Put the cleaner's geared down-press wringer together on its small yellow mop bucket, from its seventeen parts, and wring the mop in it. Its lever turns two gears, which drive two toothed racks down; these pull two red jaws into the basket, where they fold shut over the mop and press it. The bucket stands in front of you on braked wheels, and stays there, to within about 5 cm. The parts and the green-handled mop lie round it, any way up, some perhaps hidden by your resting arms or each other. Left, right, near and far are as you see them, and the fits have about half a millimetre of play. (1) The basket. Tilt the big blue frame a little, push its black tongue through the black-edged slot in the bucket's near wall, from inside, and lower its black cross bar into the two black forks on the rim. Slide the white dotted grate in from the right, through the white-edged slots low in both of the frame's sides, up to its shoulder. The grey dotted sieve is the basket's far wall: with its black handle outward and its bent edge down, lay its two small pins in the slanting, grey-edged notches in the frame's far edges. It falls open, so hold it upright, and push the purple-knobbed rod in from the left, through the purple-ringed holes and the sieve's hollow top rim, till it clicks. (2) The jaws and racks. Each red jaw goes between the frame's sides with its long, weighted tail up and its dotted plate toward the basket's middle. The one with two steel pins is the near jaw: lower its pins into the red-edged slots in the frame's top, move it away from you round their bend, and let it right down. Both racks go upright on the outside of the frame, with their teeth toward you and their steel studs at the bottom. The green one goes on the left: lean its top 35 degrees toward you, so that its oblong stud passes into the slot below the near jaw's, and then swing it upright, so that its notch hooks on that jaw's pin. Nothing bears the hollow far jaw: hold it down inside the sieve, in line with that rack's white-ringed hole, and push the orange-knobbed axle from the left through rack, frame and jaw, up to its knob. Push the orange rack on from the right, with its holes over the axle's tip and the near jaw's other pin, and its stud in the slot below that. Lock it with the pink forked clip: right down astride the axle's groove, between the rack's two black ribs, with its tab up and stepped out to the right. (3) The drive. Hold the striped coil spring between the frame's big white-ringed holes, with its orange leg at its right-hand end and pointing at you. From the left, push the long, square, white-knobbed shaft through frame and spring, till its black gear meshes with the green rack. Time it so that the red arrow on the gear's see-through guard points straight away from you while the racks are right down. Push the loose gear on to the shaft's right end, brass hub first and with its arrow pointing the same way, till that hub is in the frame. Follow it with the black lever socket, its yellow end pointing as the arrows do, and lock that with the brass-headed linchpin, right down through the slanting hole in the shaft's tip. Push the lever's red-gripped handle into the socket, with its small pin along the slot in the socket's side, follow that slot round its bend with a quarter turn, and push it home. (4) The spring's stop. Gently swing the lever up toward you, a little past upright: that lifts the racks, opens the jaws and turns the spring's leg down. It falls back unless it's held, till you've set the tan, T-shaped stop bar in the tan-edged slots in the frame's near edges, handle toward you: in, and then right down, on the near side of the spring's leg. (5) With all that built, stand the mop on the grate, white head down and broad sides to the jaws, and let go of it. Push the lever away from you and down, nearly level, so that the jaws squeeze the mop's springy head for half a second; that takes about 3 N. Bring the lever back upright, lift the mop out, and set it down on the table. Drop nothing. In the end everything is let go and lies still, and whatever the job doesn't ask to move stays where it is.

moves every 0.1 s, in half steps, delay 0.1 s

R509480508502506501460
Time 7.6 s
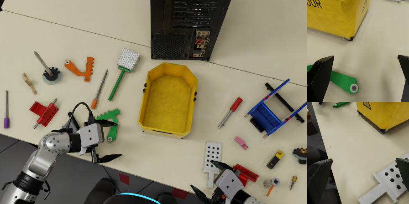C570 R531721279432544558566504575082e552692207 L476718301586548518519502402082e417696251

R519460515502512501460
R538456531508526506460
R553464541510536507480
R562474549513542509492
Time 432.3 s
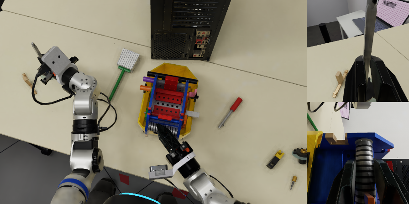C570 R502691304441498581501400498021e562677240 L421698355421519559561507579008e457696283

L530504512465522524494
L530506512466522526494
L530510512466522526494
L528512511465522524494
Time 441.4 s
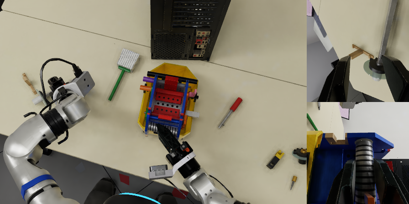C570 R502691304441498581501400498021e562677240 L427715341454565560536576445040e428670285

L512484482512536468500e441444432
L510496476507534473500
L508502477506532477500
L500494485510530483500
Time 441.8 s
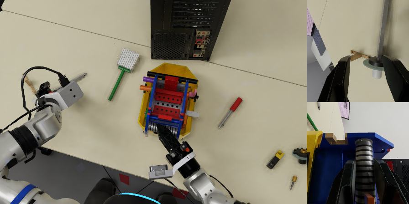C570 R502691304441498581501400498021e562677240 L425713336476568570538573443040e417661273

L496494487510526485500
L492496488511524487500
L488500487509522487500
L482500487509520489500
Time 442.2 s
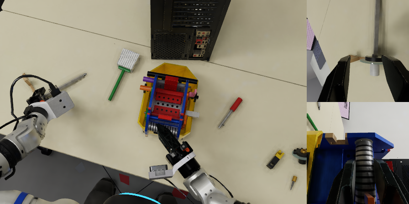C570 R502691304441498581501400498021e562677240 L424713332493566575535572440040e414655265

L475500486510520491500
L471504485510520493500
L465504485510518493500
L462506484510518493500
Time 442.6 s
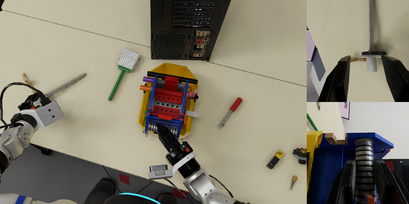C570 R502691304441498581501400498021e562677240 L420715329506563578533572439040e413653262

L458504483511518495500
L457508481511516495500
L463510481509516495500
L469506486507512496500
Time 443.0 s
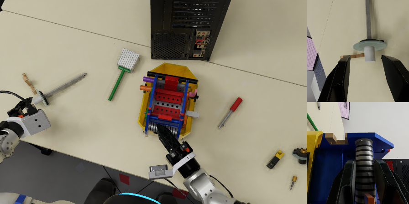C570 R502691304441498581501400498021e562677240 L415717326518558580530574440040e413655262

L476506496506506498500
L482510501
L484516502
L482516501501498504500
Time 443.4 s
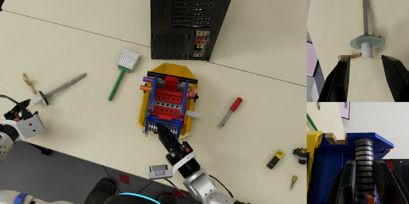C570 R502691304441498581501400498021e562677240 L413719326524555580529575440040e412659263

L482516501
L482514501501500502500
L484510501
L482506497
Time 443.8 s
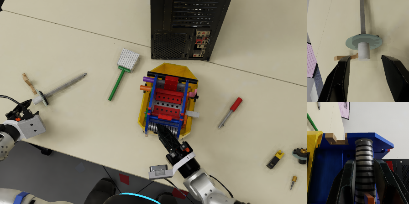C570 R502691304441498581501400498021e562677240 L413722327525554580528575441040e412662265

L484502496
L486502494
L486502496
L486502496
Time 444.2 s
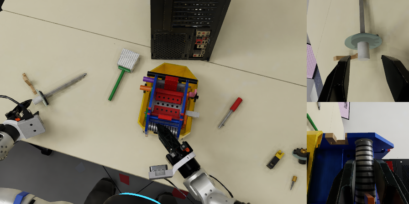C570 R502691304441498581501400498021e562677240 L413722327525554580528575441040e412663265

L489500497
L493500498
L496498499
L496496501
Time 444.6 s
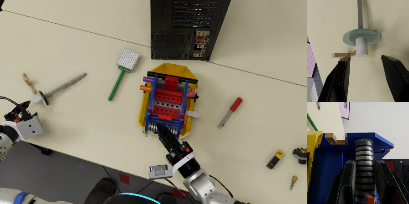C570 R502691304441498581501400498021e562677240 L411723326524555580527575440040e412664265

hold
hold
L501506516
L504512528
L504514534
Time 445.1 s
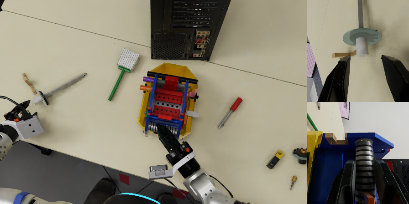C570 R502691304441498581501400498021e562677240 L412723327524555580528575440040e412664265

L501510525
L502508520
L503508518
L505508519
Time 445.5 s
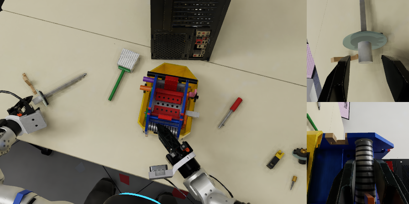C570 R502691304441498581501400498021e562677240 L412725331524555580527575440040e413668267

L504508520
L502504516
L504504513
L504504515
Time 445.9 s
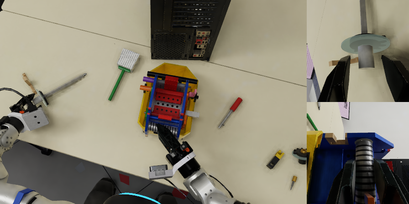C570 R502691304441498581501400498021e562677240 L412727334524555580527575440040e414671268

L506504513
L503502510
L504498505501500498461
L504498505501500498461
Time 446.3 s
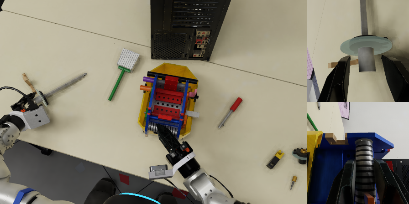C570 R502691304441498581501400498021e562677240 L413728335523555580527575440032e414672269

L505498505501500498477
L505500503501500498484
L503498503502500499484
L503498503502500499484
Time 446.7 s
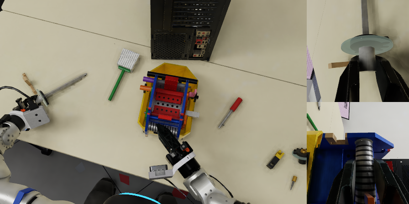C570 R502691304441498581501400498021e562677240 L413728335524555580528575440018e414672269

hold
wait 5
L502472499
L500442500
L526430495508512498490
